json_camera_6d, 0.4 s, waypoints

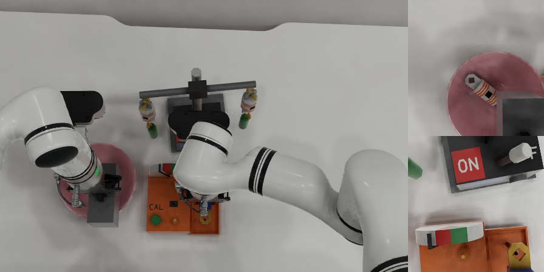R 2 119 996, 0 31 95, 100 1 0, 23. L -181 95 920, 0 31 95, 100 0 0, 9. Camera 1057, 0 -31 -95
{"right": {"position": [0.002, 0.119, 0.996], "rotation": [0.011, -0.952, 0.307, 1.000, 0.010, -0.004], "gripper": 0.023}, "left": {"position": [-0.181, 0.095, 0.920], "rotation": [0.000, -0.950, 0.312, 1.000, 0.000, 0.001], "gripper": 0.009}}

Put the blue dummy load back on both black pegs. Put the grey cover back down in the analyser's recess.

{"right": {"position": [0.001, 0.127, 1.014], "rotation": [0.008, -0.951, 0.308, 1.000, 0.007, -0.004], "gripper": 0.000}, "left": {"position": [-0.180, 0.095, 0.920], "rotation": [0.000, -0.950, 0.312, 1.000, 0.001, 0.002], "gripper": 0.000}}
